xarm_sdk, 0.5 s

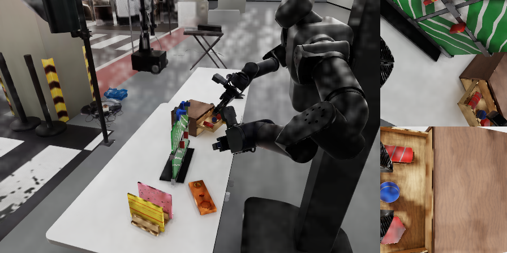R 356 -278 135, 44 -17 -88, -35 -94 0, 46. L 307 128 179, 42 -64 -64, -84 -54 0, 0. Camera 221 1039 797, 19 -85 -50, -98 -21 0
right.set_servo_cartesian([356.5, -278.4, 135.0, 179.9, -28.3, -20.5])
right.set_gripper_position(390)
left.set_servo_cartesian([306.6, 128.1, 178.7, -180.0, -50.0, -57.1])
left.set_gripper_position(0)

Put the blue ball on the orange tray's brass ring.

right.set_servo_cartesian([363.2, -280.5, 115.2, 180.0, -28.0, -20.6])
right.set_gripper_position(391)
left.set_servo_cartesian([306.9, 128.3, 178.6, -179.9, -50.0, -57.2])
